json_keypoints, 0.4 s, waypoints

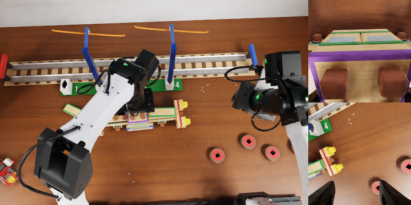R 281 -227 257, 39 11 -92, -34 -91 -25, 48. L 316 67 129, 1 -1 -100, 7 -100 1, 63. Camera 29 22 899, 37 -1 -93, -4 -100 0
{"right": {"points": [234.1, -239.5, 367.3, 292.3, -196.0, 265.9, 269.3, -257.9, 249.0]}, "left": {"points": [315.0, 68.2, 248.6, 319.1, 25.0, 129.2, 313.5, 108.3, 128.1]}}

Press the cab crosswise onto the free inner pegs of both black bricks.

{"right": {"points": [234.1, -239.5, 367.4, 292.4, -195.8, 266.1, 269.3, -258.0, 249.1]}, "left": {"points": [317.7, 66.3, 236.7, 316.3, 46.2, 116.5, 313.5, 88.7, 116.9]}}
